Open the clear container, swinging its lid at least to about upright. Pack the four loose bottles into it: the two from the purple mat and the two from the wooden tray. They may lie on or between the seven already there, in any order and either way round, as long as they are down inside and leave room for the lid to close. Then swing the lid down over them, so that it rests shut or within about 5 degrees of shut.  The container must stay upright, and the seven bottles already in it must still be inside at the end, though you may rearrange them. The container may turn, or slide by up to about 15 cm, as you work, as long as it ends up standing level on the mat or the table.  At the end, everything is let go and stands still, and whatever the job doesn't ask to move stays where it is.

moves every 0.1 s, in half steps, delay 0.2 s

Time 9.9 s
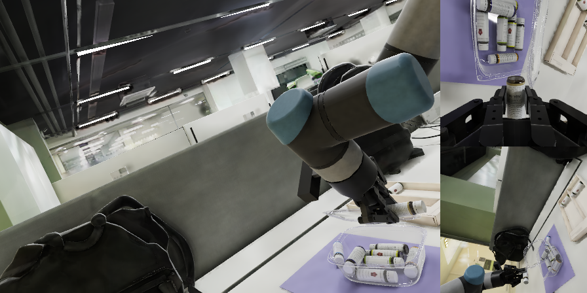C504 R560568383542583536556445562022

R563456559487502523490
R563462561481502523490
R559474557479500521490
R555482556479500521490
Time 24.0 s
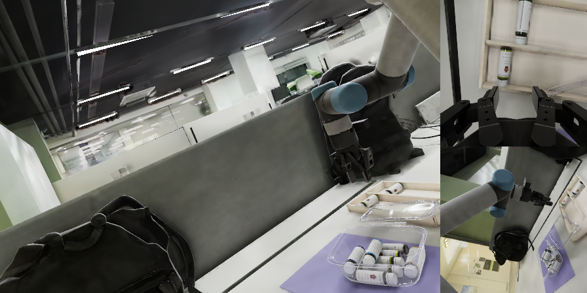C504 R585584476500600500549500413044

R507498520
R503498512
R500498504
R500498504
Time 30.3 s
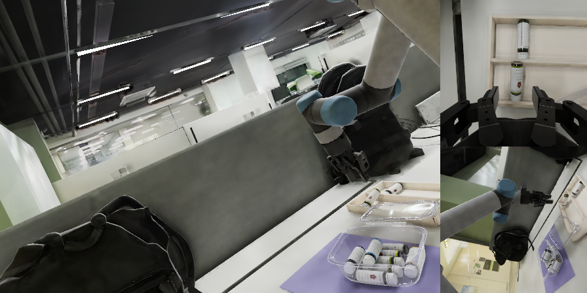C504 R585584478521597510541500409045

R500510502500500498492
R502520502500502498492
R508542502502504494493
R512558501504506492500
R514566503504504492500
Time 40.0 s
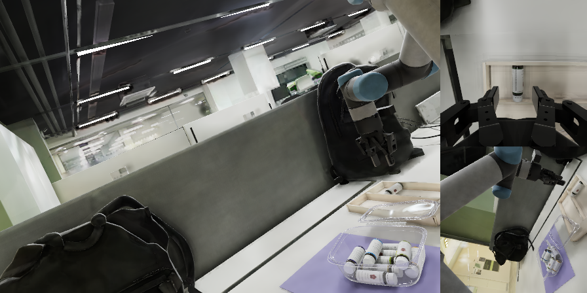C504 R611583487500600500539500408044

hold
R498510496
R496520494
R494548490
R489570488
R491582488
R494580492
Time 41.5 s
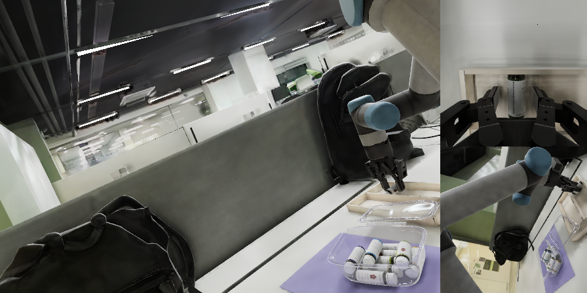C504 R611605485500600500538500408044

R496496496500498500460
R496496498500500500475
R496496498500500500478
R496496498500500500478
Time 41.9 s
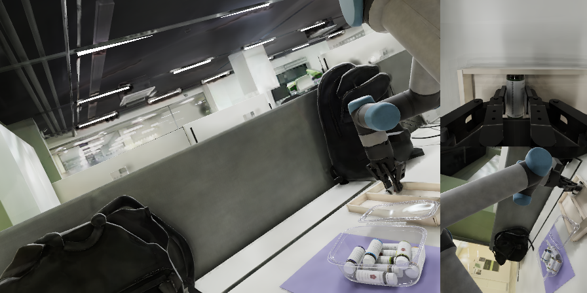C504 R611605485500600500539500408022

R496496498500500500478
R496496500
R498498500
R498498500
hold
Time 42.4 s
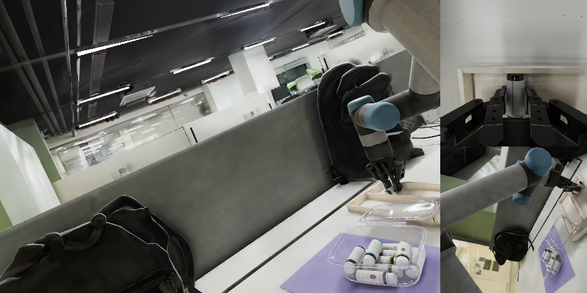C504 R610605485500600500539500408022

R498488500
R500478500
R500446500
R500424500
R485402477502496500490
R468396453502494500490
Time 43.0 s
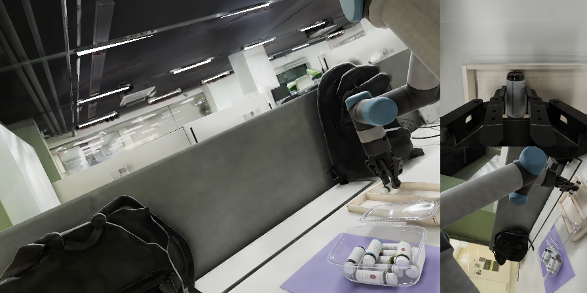C504 R610599484500600499539499408022

R444426416502488500490
R431462395500484500490
R422492379500482500490
R422494379500482500490
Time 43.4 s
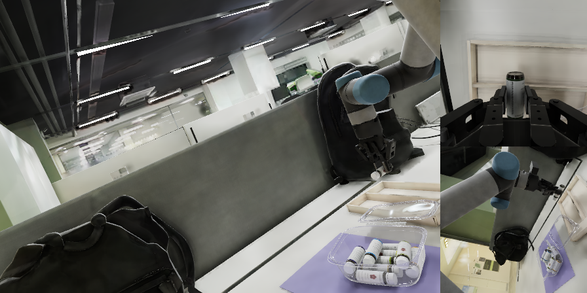C504 R603584474500600500543500410022

R422498379500484500490
R422498379500482500490
R420498380500484500490
R422498379500482500490
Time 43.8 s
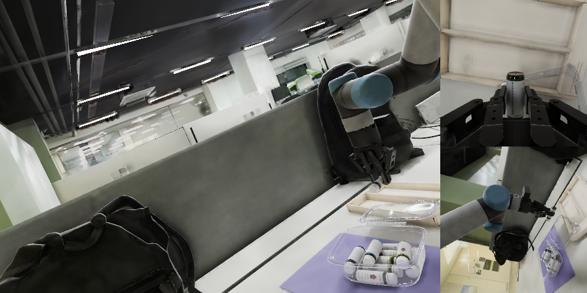C504 R589583451500600500553500415022

R422498379500484500490
R422498379500482500490
R422498379500484500490
R424500381500484500490
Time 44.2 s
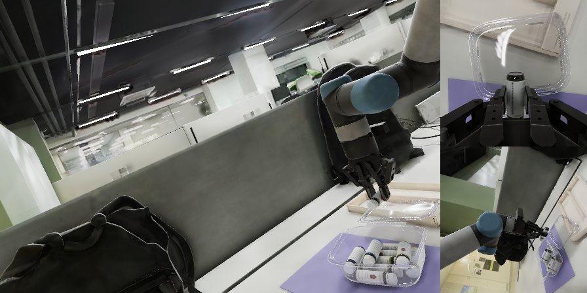C504 R574583429500600500562500421022

R435500399500488500490
R446500414500488500490
R465500444500492500490
R476500461
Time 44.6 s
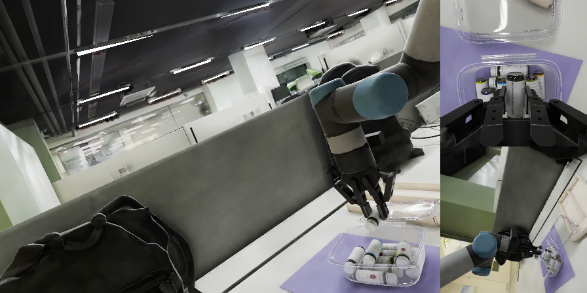C504 R561582409500600500569500428022

R489502484
R496502494
hold
hold
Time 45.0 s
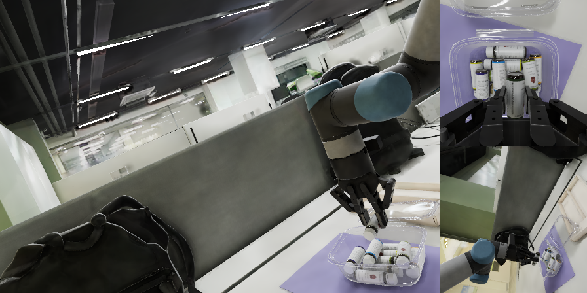C504 R557582402500600500571500430022

R502510502
R504518506
R508538510
R511550512
R508550508
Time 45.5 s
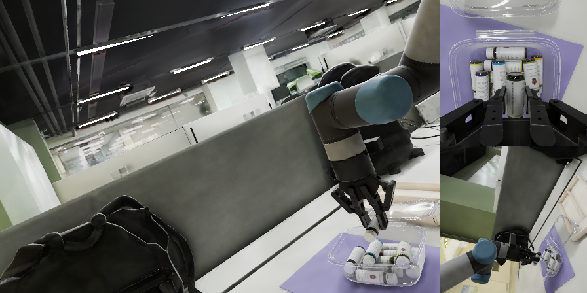C504 R557584403500600500571500430022

R504540502
R502532498
R502528498
R502518500500500500514
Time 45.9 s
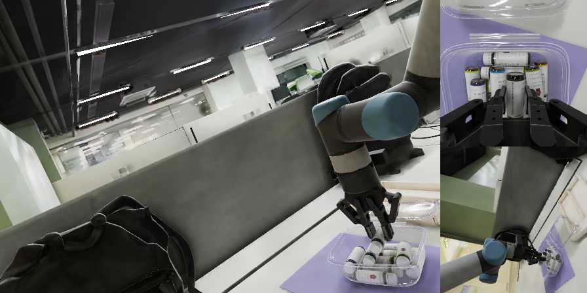C504 R558592404500600500571500430022

R502510500500500500510
R502506500500500500510
R502504498
R502504498
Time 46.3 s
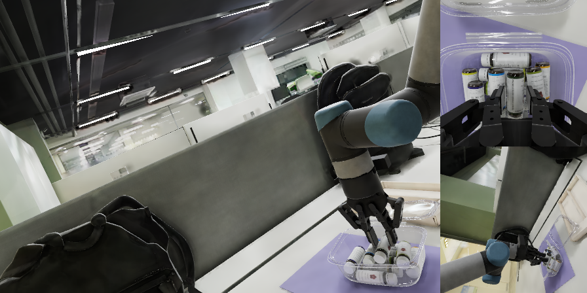C504 R558594404500600501571500430031

hold
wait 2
R500490500
R500478500
R497454516498500498500
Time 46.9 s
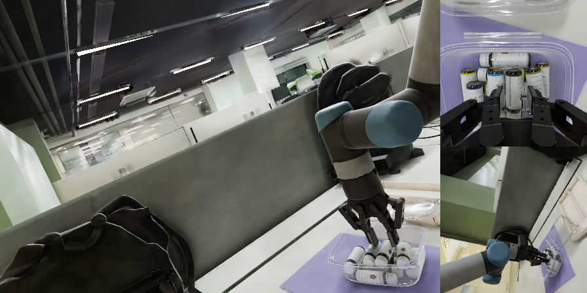C504 R558594404500600500571500430032

R494438534494500494500
R486448581485500485500
R479468613479500477500
R478492637471500469468
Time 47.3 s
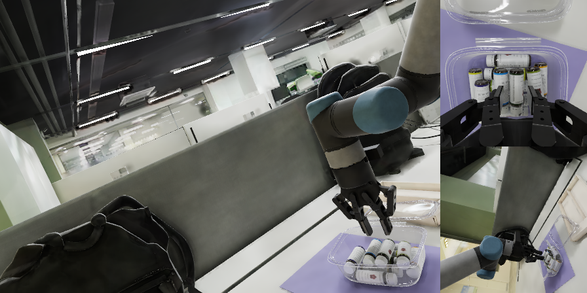C504 R558587408503600496571495430032

R484502635466500466468
R496520630458500456471
R506532622454498450487
R509536604456498452500
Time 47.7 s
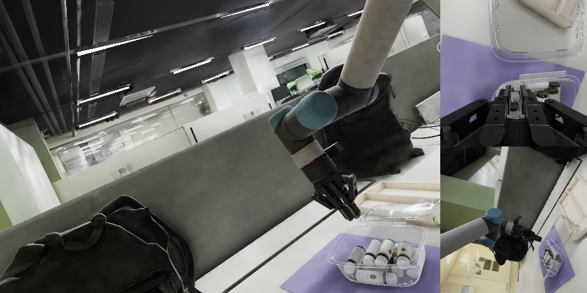C504 R556586431523595477567467433008

R508534590460500460500
R503522562475500473500
R502516542483500483499
R499506518494500492499
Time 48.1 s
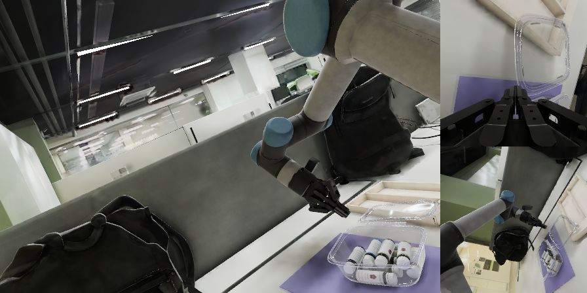C504 R558592449547575453553433448002

R498502508
hold
hold
hold
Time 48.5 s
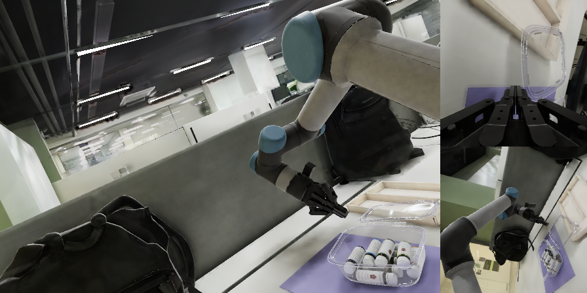C504 R558593453551569449549428452002

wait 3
R500510500
R502522498
R506544494
R508558490
R515552483
R521536479
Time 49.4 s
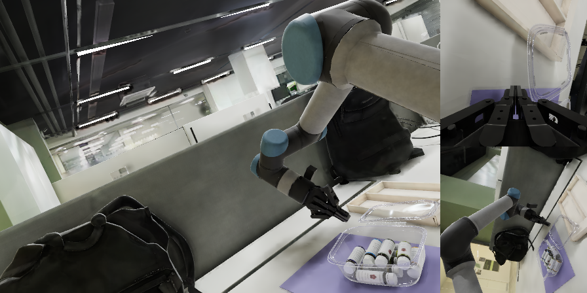C504 R558598453551570450549428451002

R529512477
R529496481
R526476495
R522464507
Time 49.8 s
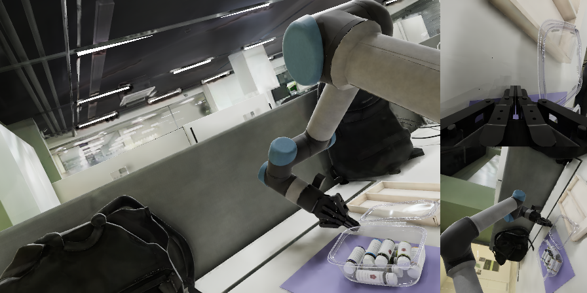C504 R562604449551569449549428451002

R517442513
R515426511
R500412500
R489406488502500502499
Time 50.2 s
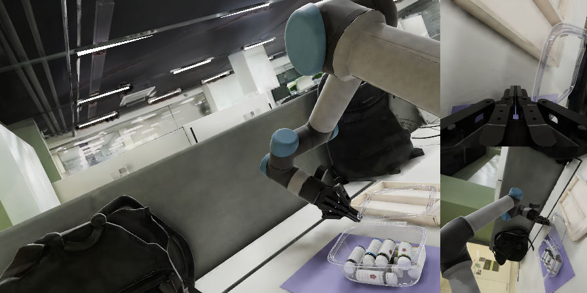C504 R565597450551569449549428452002

R473414471508500508499
R462424460513500511499
R454444450515500515499
R449458446515500517499
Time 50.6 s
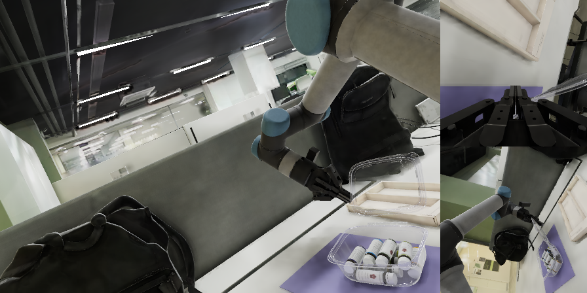C504 R563581447550572451551430450002

R454476448515500515499
R458486450513500513499
R462496456513500511499
R462500456511500512499
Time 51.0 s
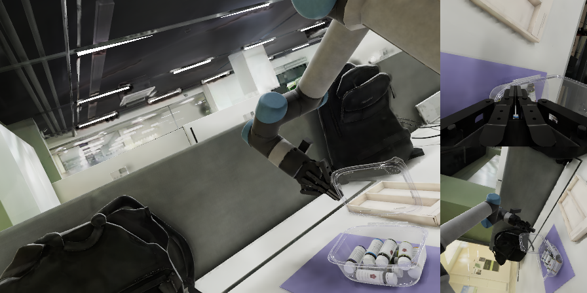C504 R554575438543580458557440444002

R464498460513500513540
R466496460513500515540
R464476460517500517540
R462460458517500517540
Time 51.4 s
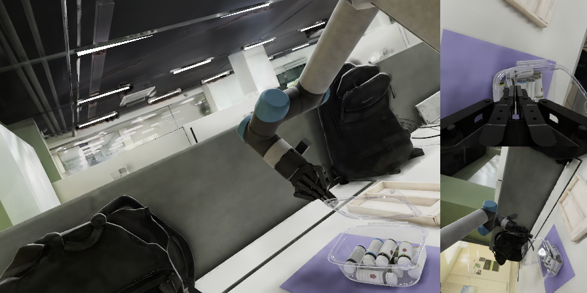C504 R547574430536586465561449439010

R468456467513500513540
R479466477508500510540
R489482488502500504531
R496492492502500502518
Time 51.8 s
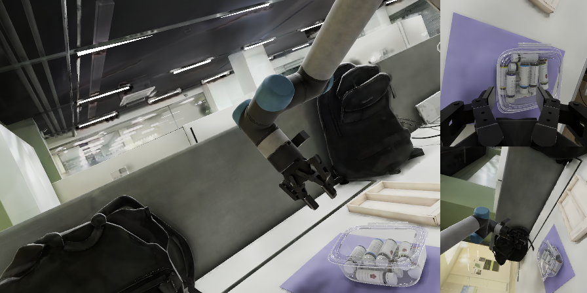C504 R541568424528592473565461435061

R498500496500500500506
hold
hold
hold
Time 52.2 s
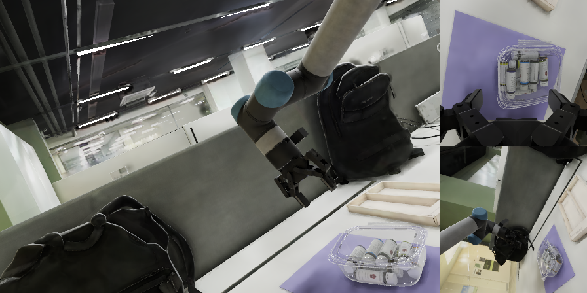C504 R541567424527593474566463435085

hold
hold
hold
hold
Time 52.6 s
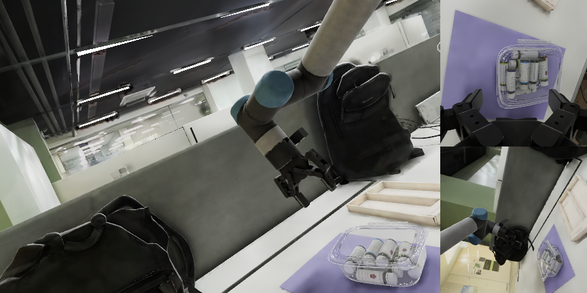C504 R540567423527593474566463435085

hold
hold
hold
hold
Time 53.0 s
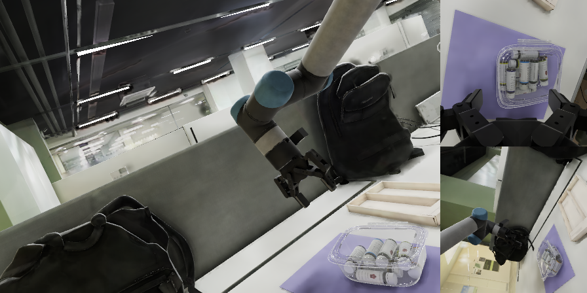C504 R540567423527593474566463435085

hold
hold
hold
hold
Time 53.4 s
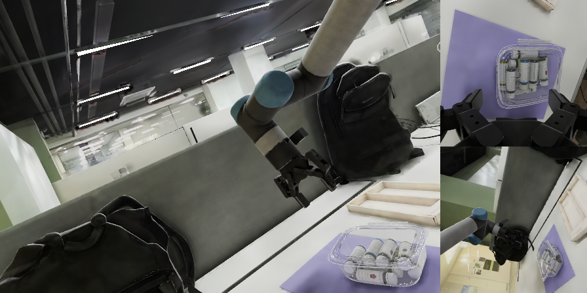C504 R540567423527593474566463435085

done
